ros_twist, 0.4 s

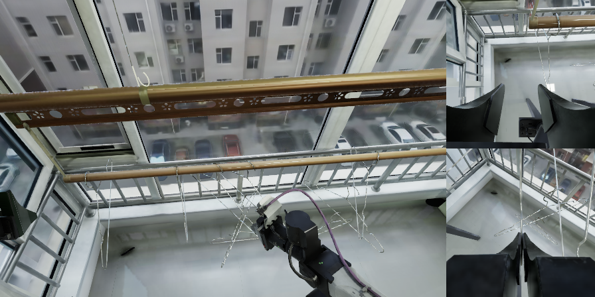R 224 -156 112, 71 59 -39, 64 -77 0, 2. L 176 409 320, 84 -1 -54, 0 -100 1, 53. Camera -112 -49 810, 70 -3 -71, -4 -100 -1

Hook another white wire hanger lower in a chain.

right_twist: {linear: {x: 0.019, y: 0.020, z: 0.081}, angular: {x: 0.00, y: 0.01, z: -0.03}}
right_gripper: {position: 0.000}
left_twist: {linear: {x: 0.000, y: 0.000, z: 0.000}, angular: {x: 0.00, y: 0.00, z: 0.00}}
left_gripper: {position: 0.054}
